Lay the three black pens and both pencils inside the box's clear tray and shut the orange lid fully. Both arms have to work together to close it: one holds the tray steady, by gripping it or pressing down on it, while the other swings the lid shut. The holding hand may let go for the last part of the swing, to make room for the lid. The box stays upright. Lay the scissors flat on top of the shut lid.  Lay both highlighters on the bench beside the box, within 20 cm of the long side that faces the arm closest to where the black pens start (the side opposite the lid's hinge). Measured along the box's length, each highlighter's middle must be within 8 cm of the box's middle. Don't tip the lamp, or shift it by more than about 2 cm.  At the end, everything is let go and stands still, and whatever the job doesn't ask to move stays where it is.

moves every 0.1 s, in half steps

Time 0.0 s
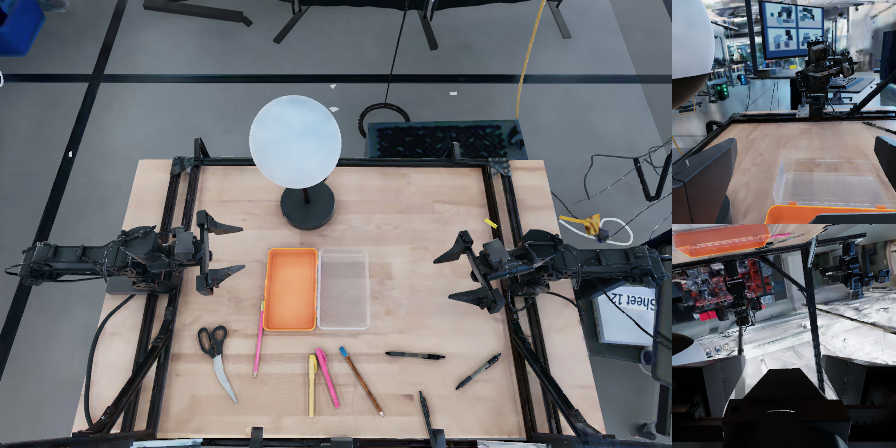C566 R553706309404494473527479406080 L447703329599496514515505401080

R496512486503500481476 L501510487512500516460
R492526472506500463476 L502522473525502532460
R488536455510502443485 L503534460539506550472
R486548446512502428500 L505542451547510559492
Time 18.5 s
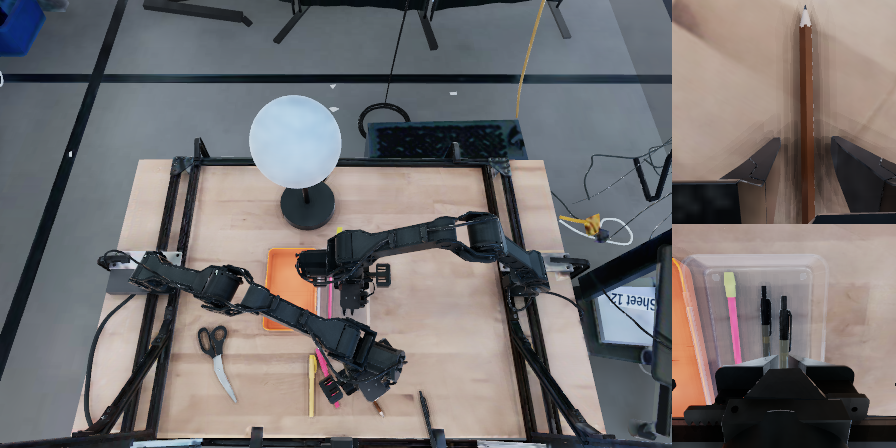C566 R509749321507600500600493495010 L514757263520593469417500445029

R496558502 L497508500
R497524500 L497508500
R500510500 L497506500
L499506502
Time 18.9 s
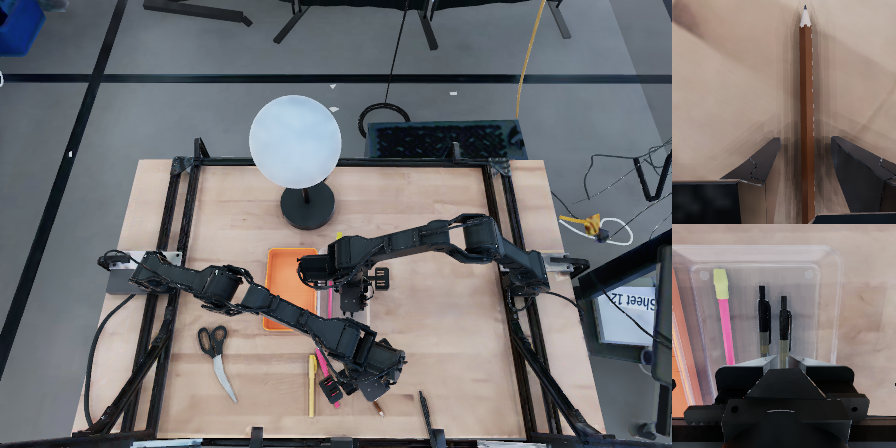C566 R509754321508600500600492496009 L514757263520593469417500445029

L497506500
L497508500
L496508499
L497508500
L497508500
L497506500
L497506500
L497508500
L497506500
L497506500
L497508503
L497508500
R500498500500500500514 L497508500502498501471
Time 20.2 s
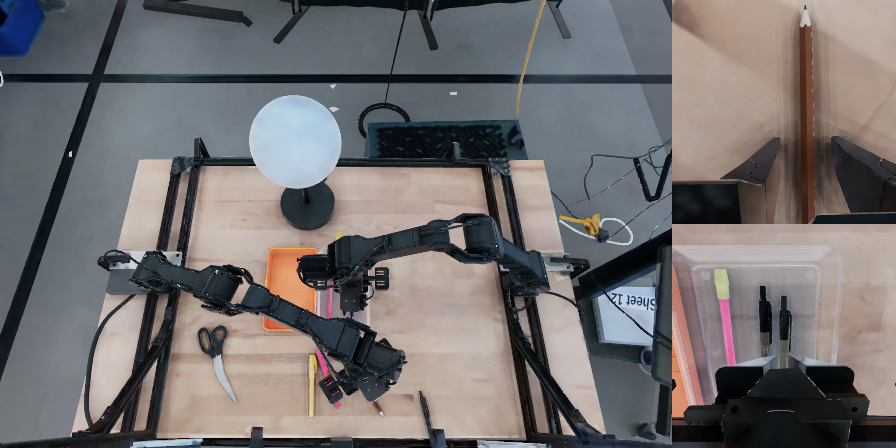C566 R509754321507600500600493496010 L514757263520593469417500445023

R502498501500500500511 L497506500502498501471
R500470500500500500509 L497508503500500503483
R501446498 L497508500500500503494
R519416493500502500500 L496506499500500503494
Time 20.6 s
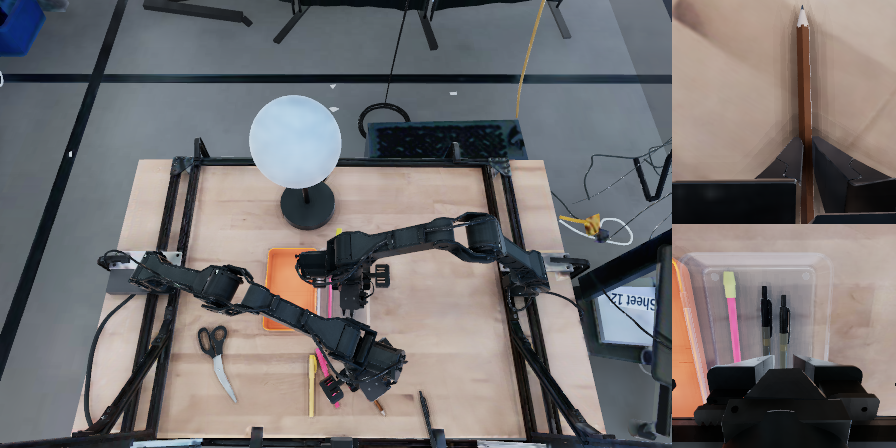C566 R510747321508600500600492496019 L514757263520593469417500444007

R536398486500504500500 L497506500502500501495
R576432474500510500500 L497508500
R611472461500516500500 L496508499
R626500453500518500500 L496508499
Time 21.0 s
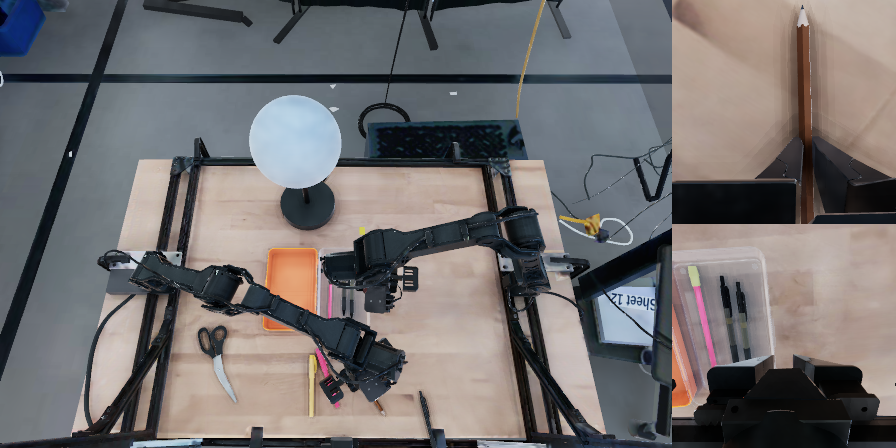C566 R526735315507600500599493488019 L514757263520593469417500444007

R625498455500518500500 L497508500
R625500455500516500500 L497476500500500500495
R625498455500516500500 L496446499497500497495
R627500452500518500500 L494406513497504492495
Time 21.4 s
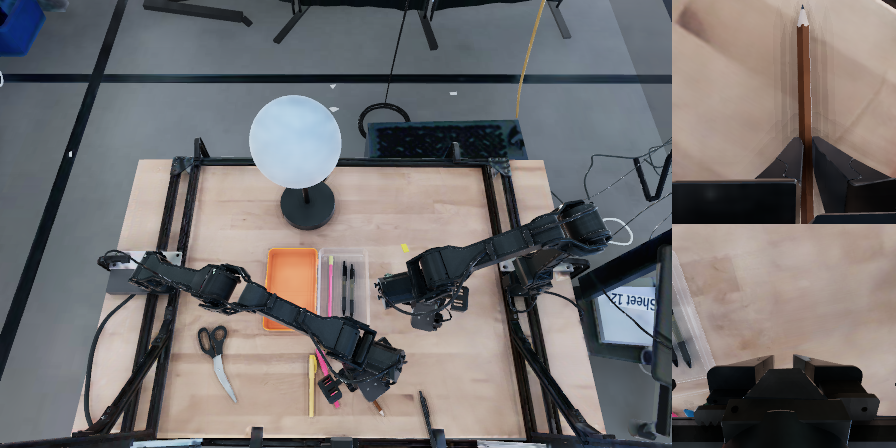C566 R551734306506600501597494477019 L513750263521593469417500444007

R626500453500520500500 L492378530495510488495
R618500441500524500500 L473422580501528498495
R611498427500528500500 L457476616509544511495
R573498402500538500500 L450510639508552512495
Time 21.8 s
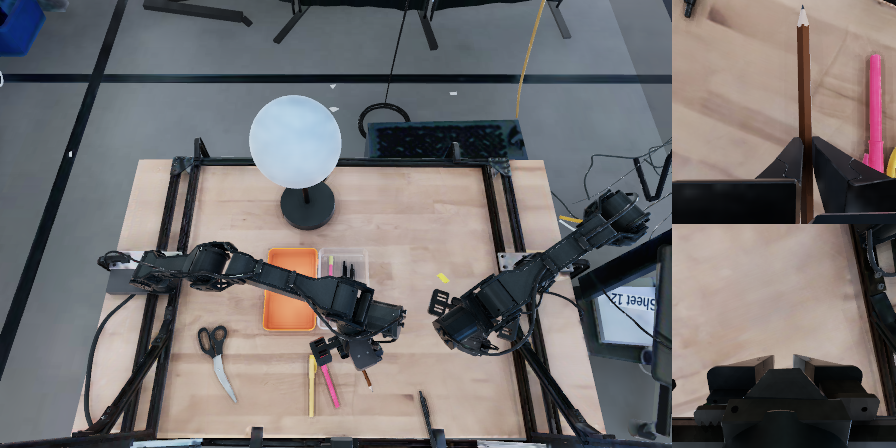C566 R574733293505600502592496460019 L508737281512593466407499464007

R535496384500546500500 L450512637503552508495
R494496391499542502500 L456508621499546502495
R472498407500536500500 L461508609497540500495
R470500437500524500500 L473506577496530499495
